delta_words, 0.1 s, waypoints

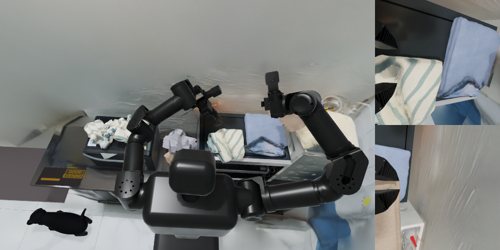R 413 757 601, 30 72 62, 94 -35 -5, 12. L 188 957 618, 64 73 -23, -3 -28 -96, 51. Camera 1421, 2 85 52, 100 -2 0

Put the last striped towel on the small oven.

R right 0 tipaway 0 close 12 L right 49 down 37 near 13 tipaway 0 close 1
